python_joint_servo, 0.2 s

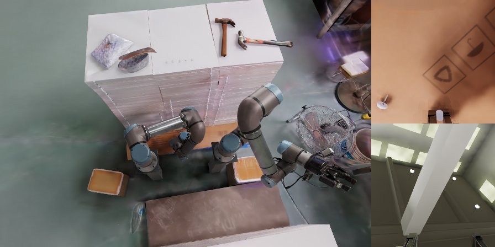R joints -60 -93 132 -247 -86 337, -333 -644 1205, -72 -50 47, 35 -86 -38, 62. L joints 18 12 100 -222 -80 -24, 312 -99 151, 27 -27 -92, 71 71 0, 10. Camera -340 44 2097, 38 -5 -92, -12 -99 0
right.servo_j([-1.046, -1.619, 2.300, -4.303, -1.499, 5.883])
right.gripper.move(0.062)
left.servo_j([0.319, 0.207, 1.744, -3.871, -1.396, -0.425])
left.gripper.move(0.010)

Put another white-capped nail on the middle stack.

left.servo_j([0.312, 0.145, 1.826, -3.882, -1.392, -0.438])
left.gripper.move(0.000)
